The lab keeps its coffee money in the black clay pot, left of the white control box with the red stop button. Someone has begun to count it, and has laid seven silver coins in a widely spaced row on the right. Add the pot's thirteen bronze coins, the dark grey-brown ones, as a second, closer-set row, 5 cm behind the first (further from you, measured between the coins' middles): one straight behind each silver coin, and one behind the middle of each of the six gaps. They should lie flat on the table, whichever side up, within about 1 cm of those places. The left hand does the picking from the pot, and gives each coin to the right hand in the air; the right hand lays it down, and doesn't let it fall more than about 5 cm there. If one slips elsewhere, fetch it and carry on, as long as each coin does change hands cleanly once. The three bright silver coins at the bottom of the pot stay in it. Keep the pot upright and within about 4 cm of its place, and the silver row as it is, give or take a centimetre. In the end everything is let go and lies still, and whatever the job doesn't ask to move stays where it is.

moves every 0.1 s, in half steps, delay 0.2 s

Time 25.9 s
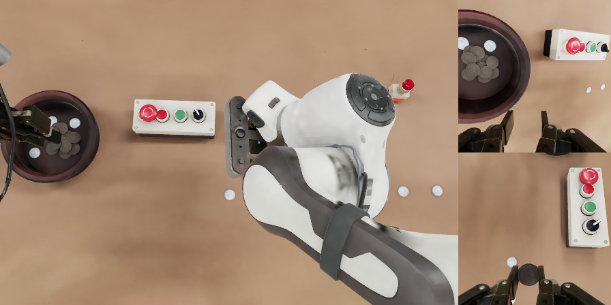C579 R511689281464593496497503600028e586561202 L422677290542589485591458505038e349558206

R470594510506502452490 L459576542492510552500
R473572513505502467490 L478560538495508538500
R477556515502502479490 L488558537496506530500
R481540515502500487490 L492556534499506524500
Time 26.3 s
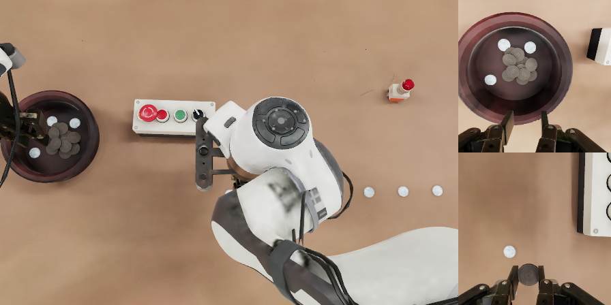C579 R510703279490599499498501600028e576566208 L413686291518596480598483504038e351560213

R487528512503500490490 L488552532500506522500
R487520507504500493490 L491546531499506520500
R485514504503500495490 L494540530501506516500
R485508504 L498530530502506514500
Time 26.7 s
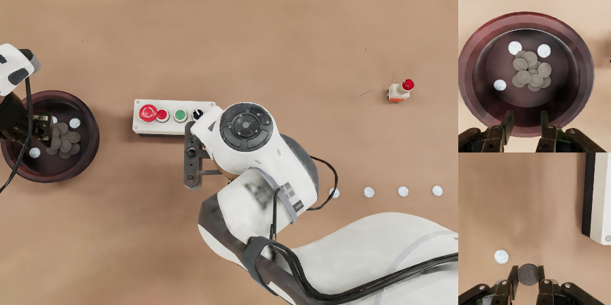C579 R509711280498600499499501600028e570570212 L410693292507597478600493503038e354563219

R485510504 L501520530502506510500
R487512504 L503512530503504508500
R485516504 L504508529504504506500
R484514505 L504508529504504506500
